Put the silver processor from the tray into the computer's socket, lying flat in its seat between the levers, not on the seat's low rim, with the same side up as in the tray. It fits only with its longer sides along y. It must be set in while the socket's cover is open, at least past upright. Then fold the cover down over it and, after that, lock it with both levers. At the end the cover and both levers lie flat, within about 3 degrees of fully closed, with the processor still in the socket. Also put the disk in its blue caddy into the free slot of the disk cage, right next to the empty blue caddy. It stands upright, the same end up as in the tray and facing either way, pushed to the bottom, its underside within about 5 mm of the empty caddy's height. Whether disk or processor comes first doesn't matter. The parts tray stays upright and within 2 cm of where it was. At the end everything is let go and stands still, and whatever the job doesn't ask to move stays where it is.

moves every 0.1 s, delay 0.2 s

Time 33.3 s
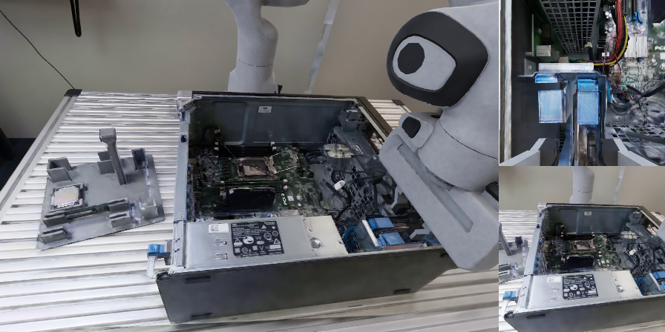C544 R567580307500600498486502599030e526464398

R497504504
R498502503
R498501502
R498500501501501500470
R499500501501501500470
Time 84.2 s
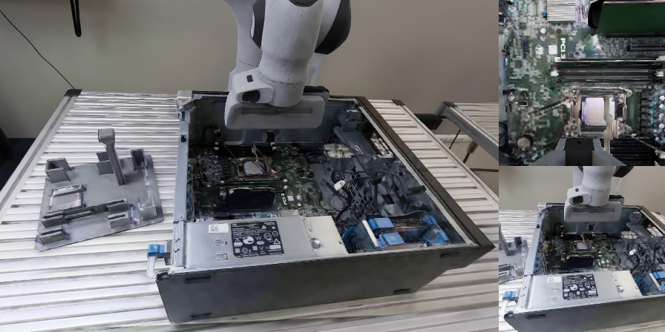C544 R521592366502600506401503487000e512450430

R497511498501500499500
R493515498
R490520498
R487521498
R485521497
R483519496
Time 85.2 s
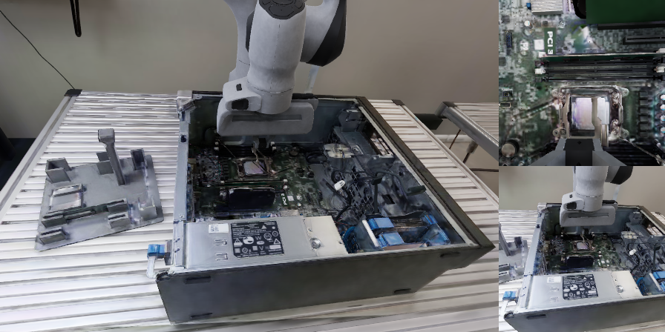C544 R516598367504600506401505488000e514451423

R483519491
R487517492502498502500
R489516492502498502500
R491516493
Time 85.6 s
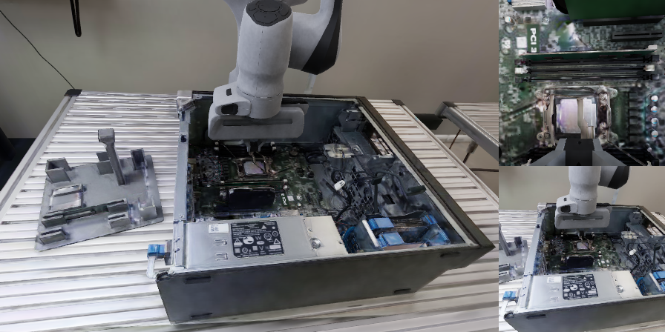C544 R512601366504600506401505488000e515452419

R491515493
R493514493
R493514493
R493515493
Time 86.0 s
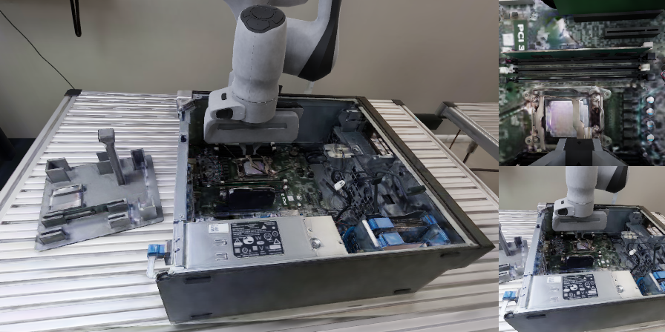C544 R510603366504600506401504488000e516454416

R492515493
R493514493
R495512493
R497510493
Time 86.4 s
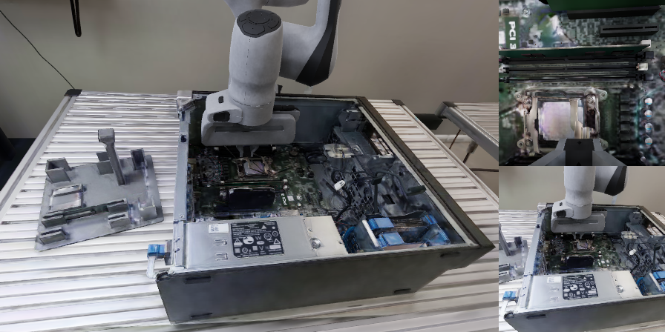C544 R508605366504600506401504488000e516455413

R498508494
R498508494
R498508494
R498507495
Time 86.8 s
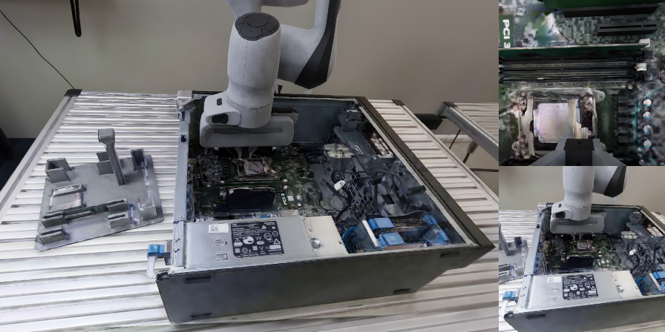C544 R508605365503600506401504488000e516455412

R499506496
R499504498
hold
hold
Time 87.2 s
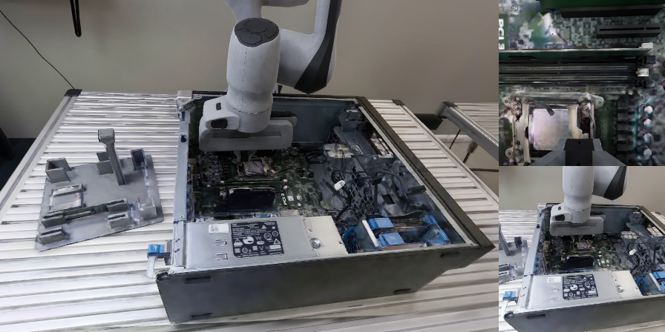C544 R507607364503600507401504487000e517456409

R501498501
R501497501
R501497501
R501497501
R501497501
R501497501
R501497501
R501497501
R501497501
R501497501
R501498501
R501498502
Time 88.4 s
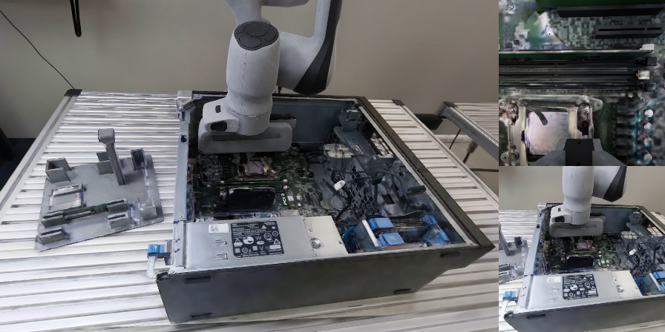C544 R507607364502600507401503486000e517457408

R501499503
R501500503
R501500503
hold
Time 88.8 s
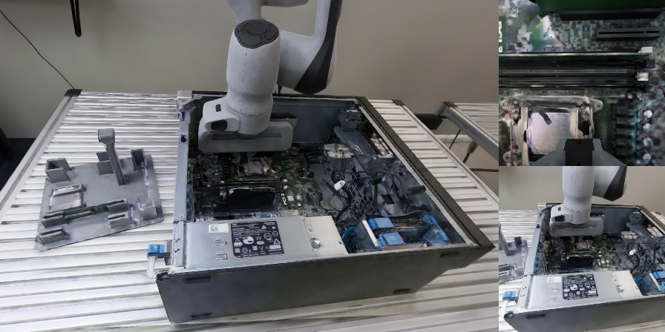C544 R507607364503600507401503486000e517457409

hold
hold
hold
R499502499
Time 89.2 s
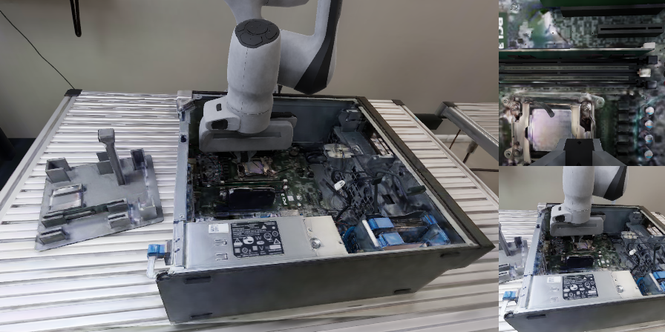C544 R508607364503600507401504486000e517456409

R498504500
R497505500
R497506500
R497507499
R496508499
R495509499
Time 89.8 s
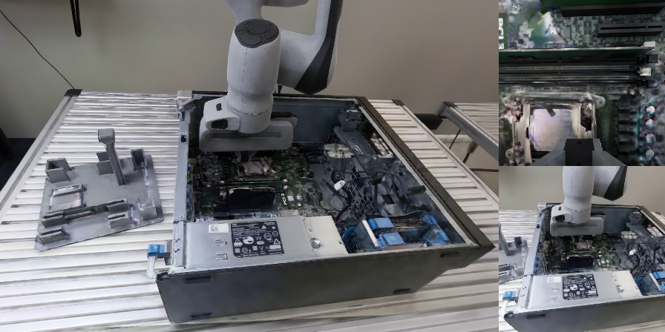C544 R508607364503600507401504487000e517456409

R495510499
R495511499
R495512499
R494513499
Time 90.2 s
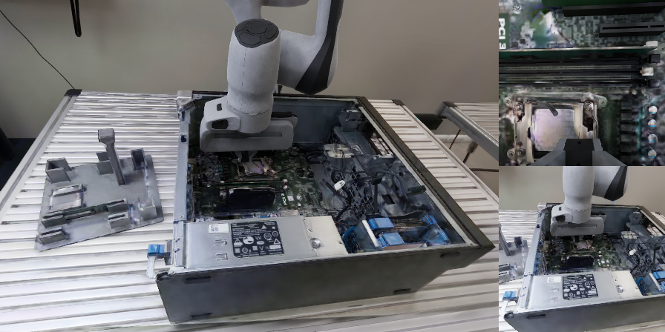C544 R508607364504600507401505487000e517457409

R494513499
R494513499
R494512498
R495511498
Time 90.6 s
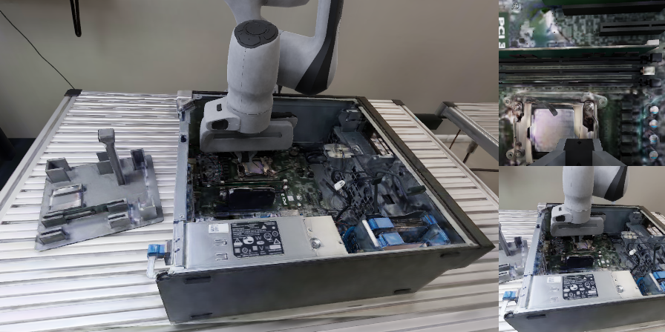C544 R508608365504600507401505487000e516457408

R495511498
R495511497
R495510498
R497508497
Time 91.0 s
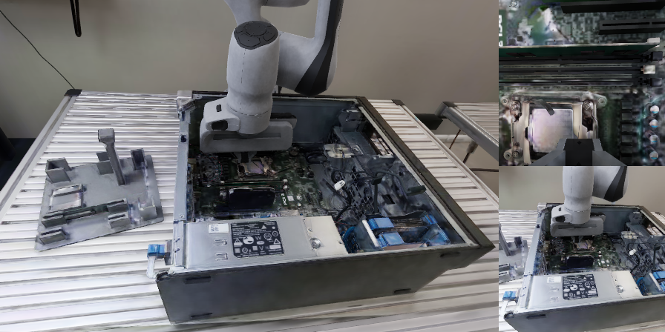C544 R508609365503600506401504487000e516457407

R498505495
R500502495
R500502495
R502492495500500500514
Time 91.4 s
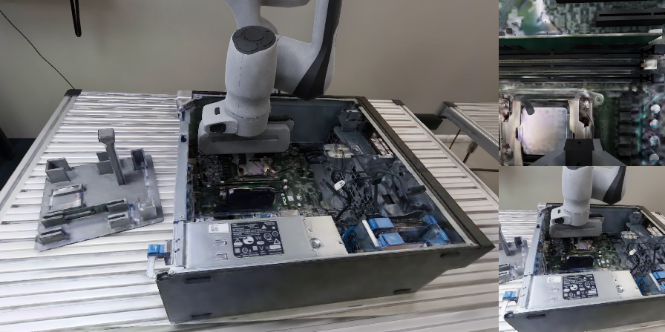C544 R507610366503600507401504486000e516458406

R503482495500500500514
R510473494500500499533
R517464496500501498518
R529458498500501497533
R537454500500501496520
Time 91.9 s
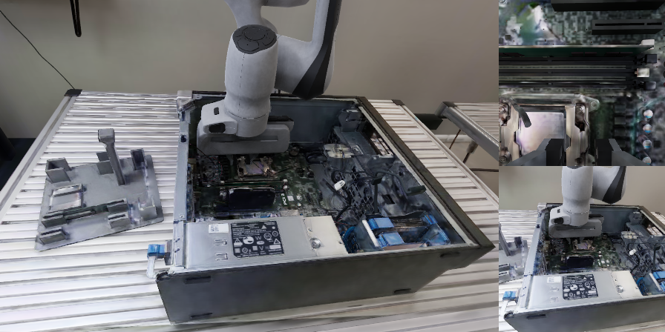C544 R507608363501600507401503486035e517457409

R537459500500501495529
R532466501500501495515
R525474502500500496510
R517481503
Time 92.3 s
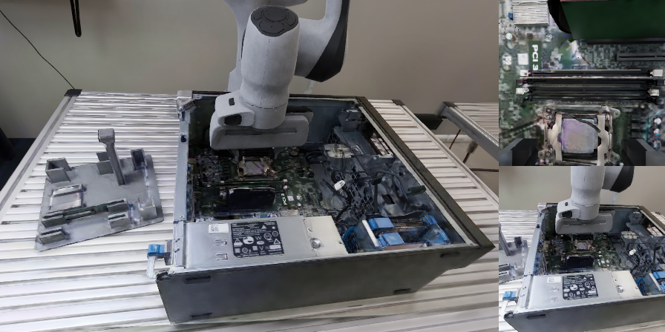C544 R516599360505600507401506486074e516453417

R514486502501501498504
R513489500501501498505
R513491498501502498500
R514492497502502497500
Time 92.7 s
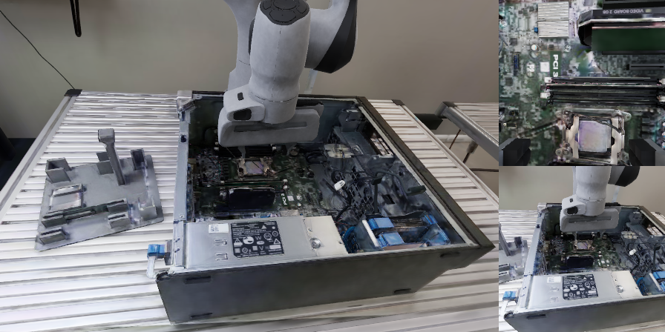C544 R519596359507600506401507485077e516452420

R514493496502502497500
R513494496502501497500
R511496497
R509497500
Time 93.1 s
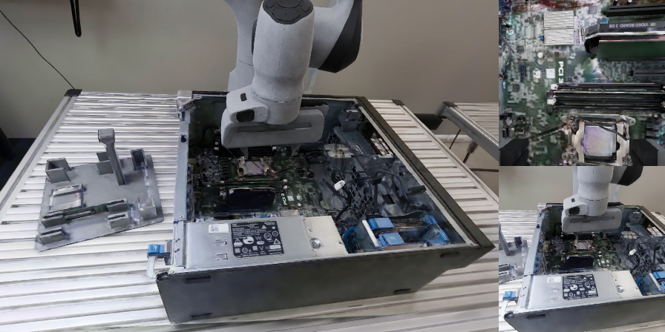C544 R521595356508599506401509486077e516452420

R507498502
R506498503
R506498503
R506497503
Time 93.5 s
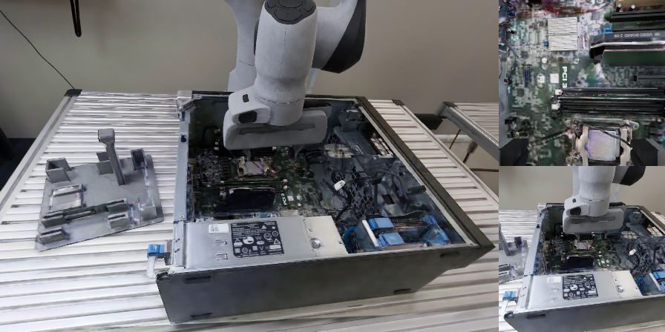C544 R522595356509599506401510486077e517452420

R505497502
R503497502
R500497501
R499497501
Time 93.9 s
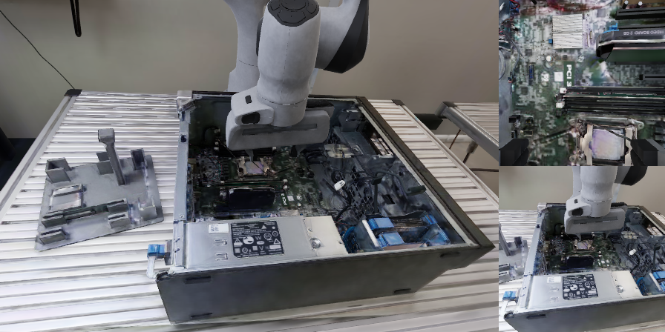C544 R524595356509599508402511486077e517452420

R498497501
R499497501
R500497501
R501497501
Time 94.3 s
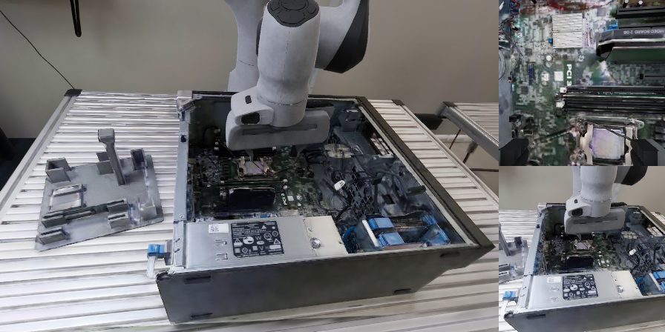C544 R523595356510599508402511486077e517452420

R501497501
R501498501
R501498501
hold
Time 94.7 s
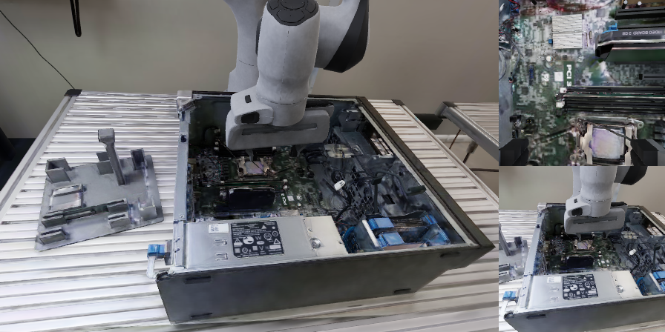C544 R523595356510599508402511486077e517452420

hold
R500501502
R500501502
R500501502
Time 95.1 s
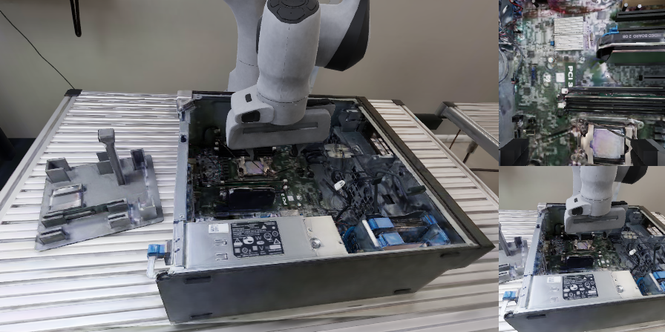C544 R523594356510599508402511486077e517452421

R500501502
hold
hold
hold
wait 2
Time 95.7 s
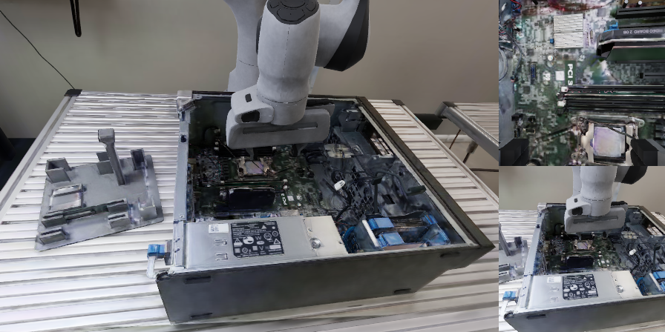C544 R523595356510599508402511487077e517452421

R499504499
R498508498
R496513497
R495517496
R492521496
R489525495
R487527495
R485528494
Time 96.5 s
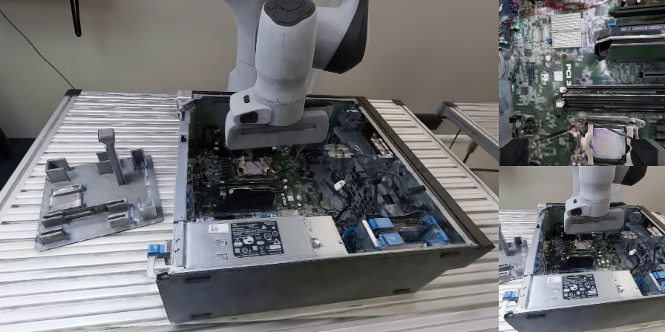C544 R523597357511599507401512488077e517453419

R485527493
R486525492
R488521491
R490520491
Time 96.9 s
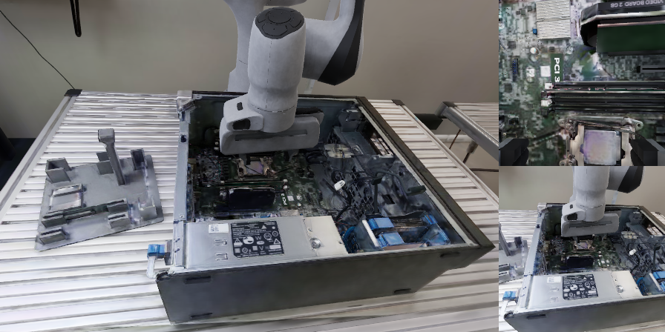C544 R519601358510599507401511488077e519454414

R492519492
R493518492
R493518493
R492519493
